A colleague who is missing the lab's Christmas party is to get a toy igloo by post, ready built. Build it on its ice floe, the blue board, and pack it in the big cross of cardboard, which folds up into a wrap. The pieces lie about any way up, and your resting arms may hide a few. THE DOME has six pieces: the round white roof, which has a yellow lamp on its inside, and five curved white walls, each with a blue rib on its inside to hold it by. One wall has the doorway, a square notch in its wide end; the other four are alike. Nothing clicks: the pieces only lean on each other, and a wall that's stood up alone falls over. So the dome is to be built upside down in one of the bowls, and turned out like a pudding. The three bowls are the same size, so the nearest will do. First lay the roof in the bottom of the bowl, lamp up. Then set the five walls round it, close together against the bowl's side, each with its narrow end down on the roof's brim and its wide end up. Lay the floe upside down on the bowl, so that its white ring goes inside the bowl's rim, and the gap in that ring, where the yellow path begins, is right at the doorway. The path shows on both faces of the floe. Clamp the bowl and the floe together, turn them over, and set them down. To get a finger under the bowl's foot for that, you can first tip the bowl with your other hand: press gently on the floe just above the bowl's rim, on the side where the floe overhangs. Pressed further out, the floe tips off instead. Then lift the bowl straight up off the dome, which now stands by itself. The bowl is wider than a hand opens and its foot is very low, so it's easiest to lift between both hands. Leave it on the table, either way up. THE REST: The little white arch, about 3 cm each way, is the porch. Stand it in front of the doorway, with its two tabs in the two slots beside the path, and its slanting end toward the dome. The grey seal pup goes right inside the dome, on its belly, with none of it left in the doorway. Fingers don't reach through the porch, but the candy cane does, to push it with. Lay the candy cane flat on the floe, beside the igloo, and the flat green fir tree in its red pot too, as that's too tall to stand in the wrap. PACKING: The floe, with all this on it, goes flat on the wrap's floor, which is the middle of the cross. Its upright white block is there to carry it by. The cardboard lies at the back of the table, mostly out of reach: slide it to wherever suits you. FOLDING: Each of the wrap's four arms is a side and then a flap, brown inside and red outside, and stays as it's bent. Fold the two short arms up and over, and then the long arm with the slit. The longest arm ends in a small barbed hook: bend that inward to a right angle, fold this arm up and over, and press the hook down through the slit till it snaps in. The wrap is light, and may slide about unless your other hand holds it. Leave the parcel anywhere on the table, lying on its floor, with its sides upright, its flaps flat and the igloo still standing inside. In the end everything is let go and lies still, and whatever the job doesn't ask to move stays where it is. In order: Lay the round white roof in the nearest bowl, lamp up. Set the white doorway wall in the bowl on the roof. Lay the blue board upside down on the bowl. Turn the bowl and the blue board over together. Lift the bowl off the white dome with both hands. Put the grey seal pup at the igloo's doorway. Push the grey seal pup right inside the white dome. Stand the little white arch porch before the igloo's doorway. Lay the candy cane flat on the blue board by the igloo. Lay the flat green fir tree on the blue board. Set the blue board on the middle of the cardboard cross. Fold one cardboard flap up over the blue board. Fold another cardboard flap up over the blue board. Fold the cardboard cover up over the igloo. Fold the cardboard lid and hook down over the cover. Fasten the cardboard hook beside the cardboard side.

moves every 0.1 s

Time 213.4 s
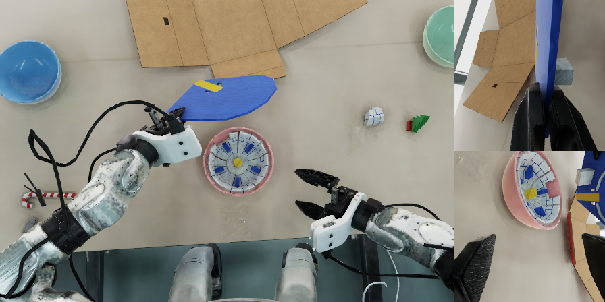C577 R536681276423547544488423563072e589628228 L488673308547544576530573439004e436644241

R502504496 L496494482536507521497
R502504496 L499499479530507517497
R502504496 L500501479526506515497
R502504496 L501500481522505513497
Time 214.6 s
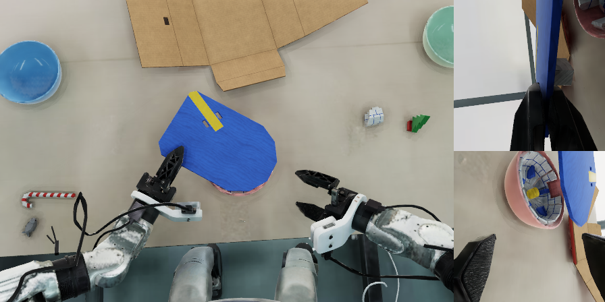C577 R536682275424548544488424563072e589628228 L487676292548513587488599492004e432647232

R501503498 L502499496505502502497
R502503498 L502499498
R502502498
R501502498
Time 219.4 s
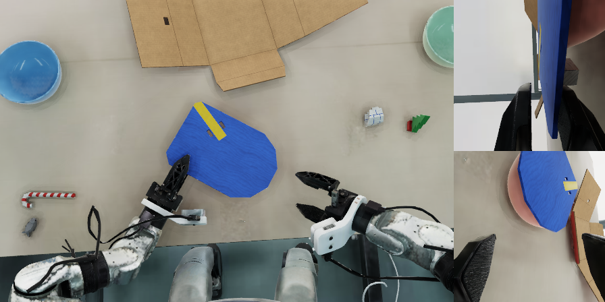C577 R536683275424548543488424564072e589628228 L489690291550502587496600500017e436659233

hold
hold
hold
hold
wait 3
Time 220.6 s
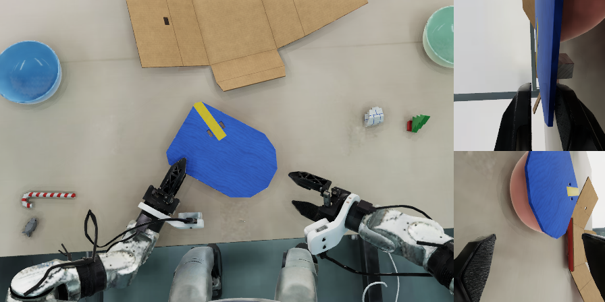C577 R533685276423547544479417553072e589631231 L486690289549503587496600499017e434658231

R482506515531486491500 L486500473
R486505513528488495500 L487494474
R490504512524491496500 L491488477
R495501507515495498500 L496477484
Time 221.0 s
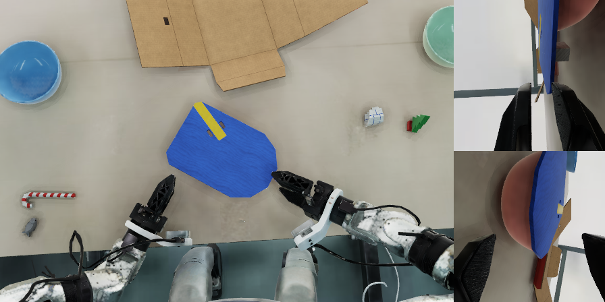C577 R528688280419537545470407522072e588636236 L481687281549503587495600500017e431652226

R499499504508498499500 L500471490
R501498502503500499500 L500472503497498500500
L498476514495495500500
L492490530488488501494
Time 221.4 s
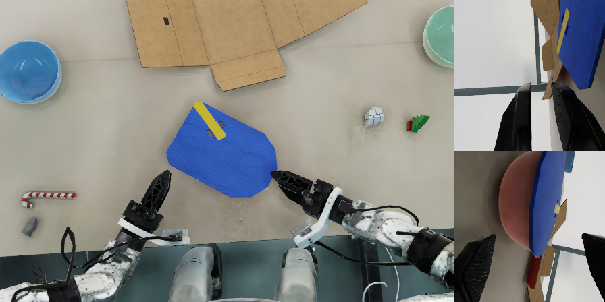C577 R528688280419536547470407519072e588637237 L481678283546506589495600496016e430646226

L488501540483484502494
L489507543478483499494
L489510540475483497500
L496511533472485494500
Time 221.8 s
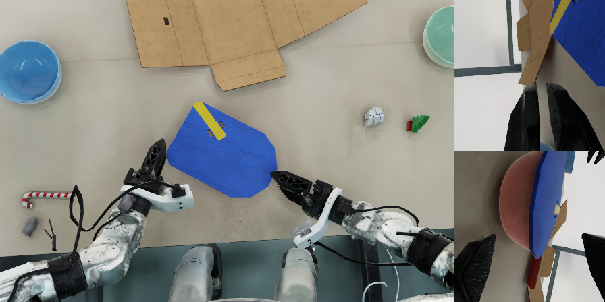C577 R528688280419536546469407519072e588637236 L478679297530529591501595469009e432646233

L502511527470486492500e514510527
L515510515466491488491e517510528
L524508508464494486491
L532504497465498485500
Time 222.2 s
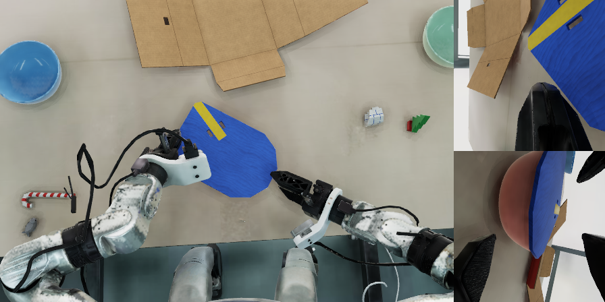C577 R528688280419536546469407518072e588637236 L487683301530560574517573434000e438649243

L536505489467501485500
L531505484473503487500
L528502485478504489500
L516499492488503493500
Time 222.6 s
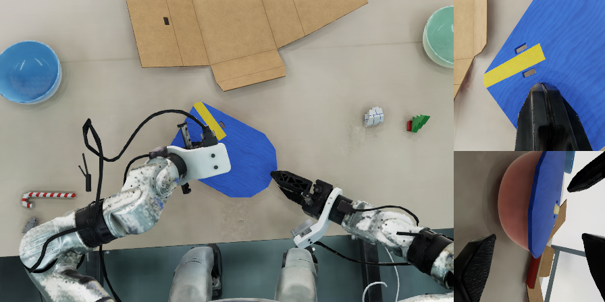C577 R528688280419536546469407518072e588637236 L498685295544575550523545413000e443650249

L507497499496501496500
L501496503
L500496504
L499496503
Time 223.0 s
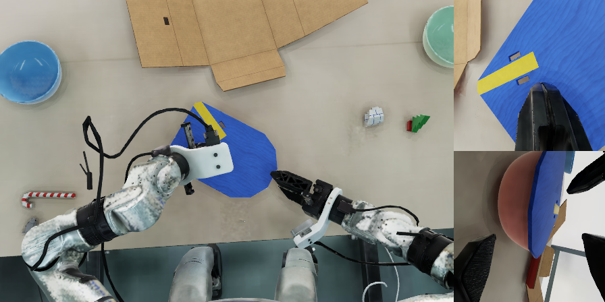C577 R528688280419536546469407518072e588637236 L499685294546575548523542412000e444650250

L499497503
L499497503
L500497503
L500497503
L500497503
L500497503
L500496503
L500497503
L500497503
L499497503
L499497503
L500498503
L500498503
L500498503
L500497503
L500497503
L500498502
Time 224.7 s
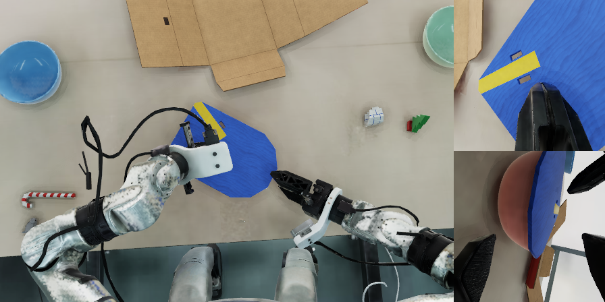C577 R528688280419536546469407518072e588637236 L499684295546575548524542412000e444650250

L500497502
L500498502
L500498502
L500504502
L500511502
L500513503
L500512502
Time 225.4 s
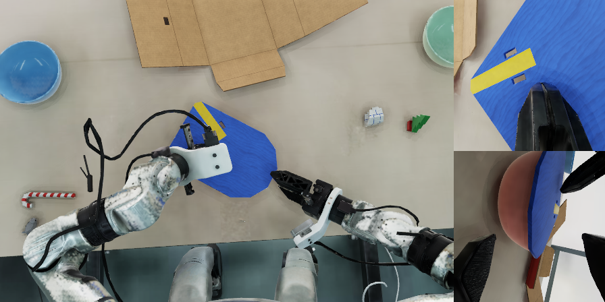C577 R528688280419536546469407518072e588637236 L499688295546574548524542412000e443652249

L499507503
L498505503
L496505503
L495506503
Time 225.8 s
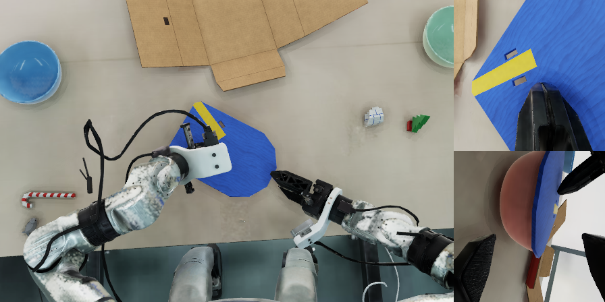C577 R528688280419536546469407518072e588637236 L499689296547573549524543413000e443653249

L494507502
L494507502
L493507502
L494506502
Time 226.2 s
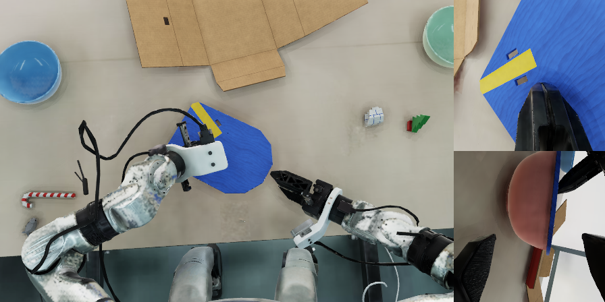C577 R528688280419536546469407518072e588637236 L497690297546573550524544413000e443653248

L494506501
L495506501
L496506501
L496506502
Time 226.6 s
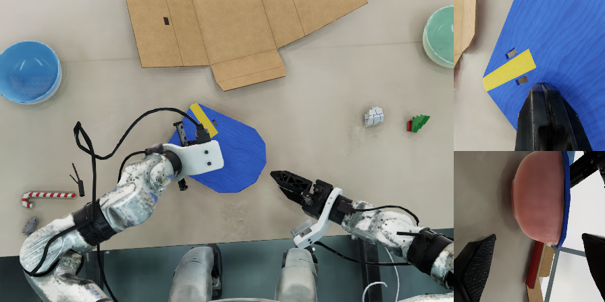C577 R528688280419536546469407518072e588637236 L496691297546573550524543413000e442653247

L497505501
L498504500
L498503500
L498503499
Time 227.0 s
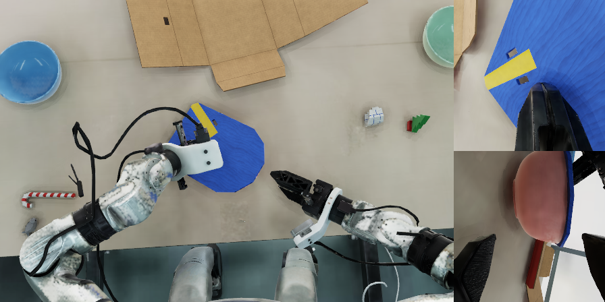C577 R528688280419536546469407518072e588637236 L495692298547573550524543413000e442653247

L498503499
L498503499
L498503499
L498503499
L498503499
L498503499
L498502499
L498502499
L499502500
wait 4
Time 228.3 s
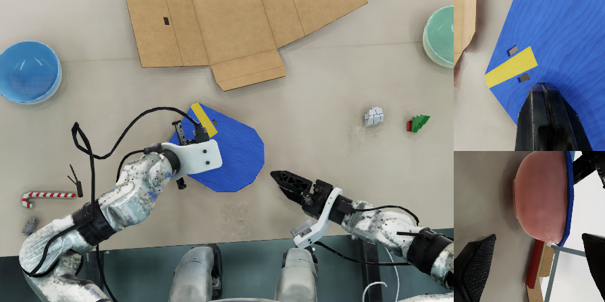C577 R528688280419536546469407518072e588637237 L495692298546573550524544413000e442653247

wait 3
R491502504501500499500
R483505509
R478506512502500498500
R479506513502501498500
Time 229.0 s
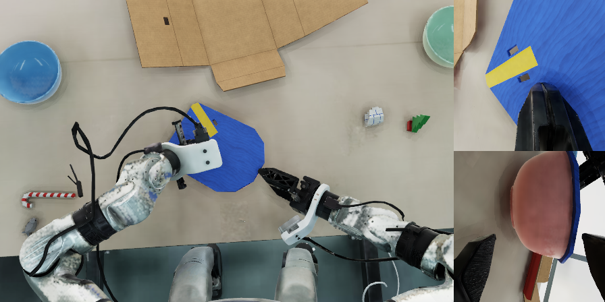C577 R522689283419537546467407516072e587640240 L495692298546573550524544413000e442653247

R483506513
R484506512
R486506512
R486506512
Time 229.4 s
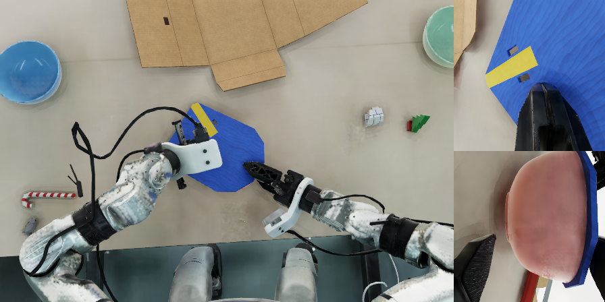C577 R516692286420537547466407515072e584645245 L495692298546573550524544413000e442653247

R492504509
R493503508
R492502508
R491502507
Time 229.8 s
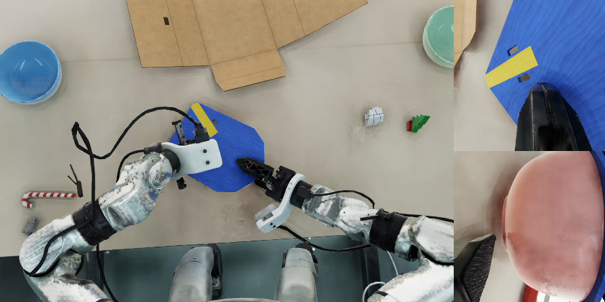C577 R513694288420537547466407515072e582647247 L495692298546573550524544413000e442653247

R493502506500500500496
R494501506
R494501505
R493501505
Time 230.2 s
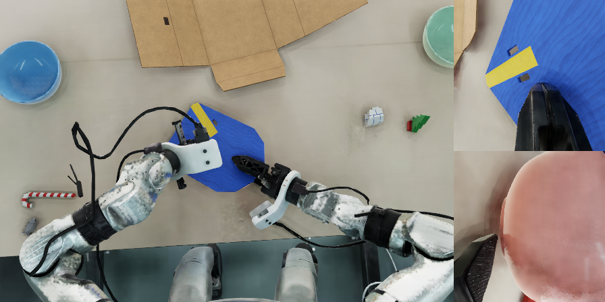C577 R511695289420538547465407515069e580649249 L495692298546573550524544413000e442653247

R492501506
R494500505
R497499504
R498498502
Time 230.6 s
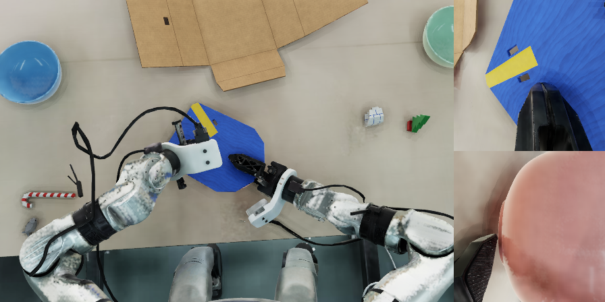C577 R510695290420538547465407515069e579649250 L495692298546573550524544413000e442653247

R498498502500501501460
R498498501500500501460
R499501501500501500460
R499501501500501500460
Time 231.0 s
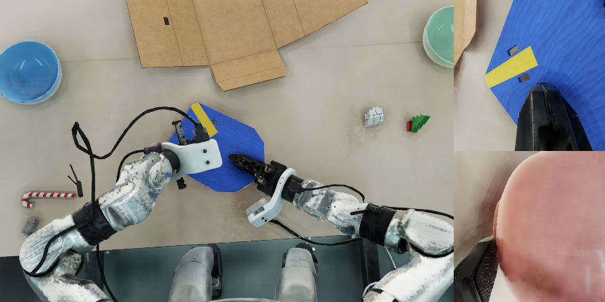C577 R509694290420537547466407514061e579649250 L495692298546573550524544413000e442653247

R499501501500501500460
hold
hold
L500501498
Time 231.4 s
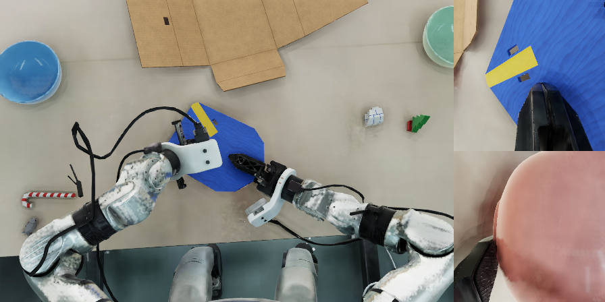C577 R509694290420536547466407514061e579650250 L495692298546573550524544414000e441653246

L500501498
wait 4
L495491494
L490481489
L482473480
L476468476503499497500
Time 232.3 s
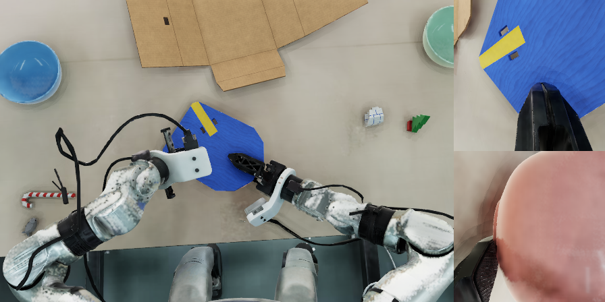C577 R509694291420536548466407514061e579650250 L488689292543577547525540412000e437649242

L478469486504492491514
L487468501506486485508
L491469522507476478511
L489470534505468474507
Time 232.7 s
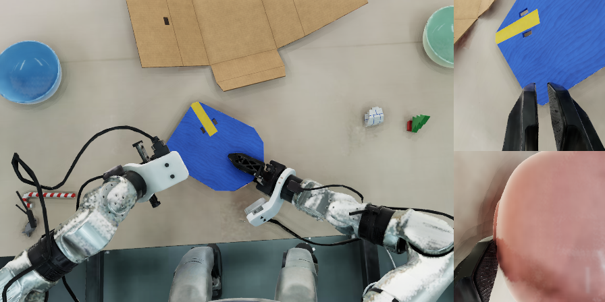C577 R509694291420536548466407514061e579650250 L483683289545571555543537418010e432646234

L482477535501464473514
L474483530498463474511
L468491522495463476511e501519493
L467495516493464476507e502519492
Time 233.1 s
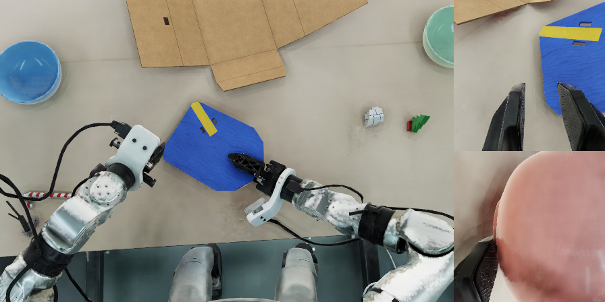C577 R509694291420536548466407514061e579650250 L474681298535562570585510449028e433653232

L468498510492469479500
L469499505492473482500
L477498503494481486500
L484496503497486490500
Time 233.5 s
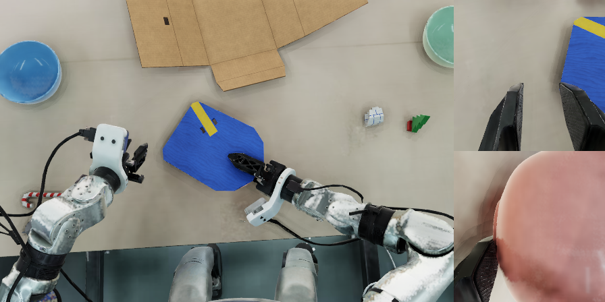C577 R509694291420536548466407514061e579650250 L466684298527565571596488475030e433657228

R500498500 L490493505501491495500
R500496500 L494492505502494497500
R500488500500500502490 L496492506503497498500
R500480499501500504490 L496492505503497499500
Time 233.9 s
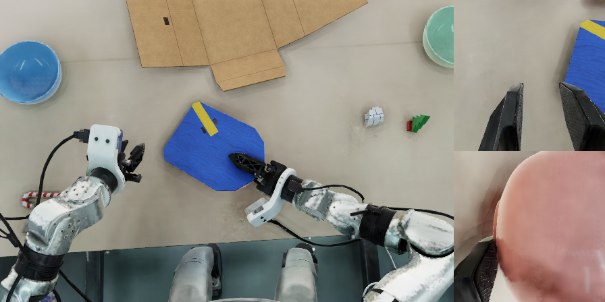C577 R510694290421538548466407516061e580649249 L464685298526565571597484479030e433657227

R499471502499501511490 L496492506503497500500
R496461505498502518490 L496492506503498500500e502505501
R496460508490503522490 L497492505503498500500e503506501
R498464510483504521490 L495491506504498500500
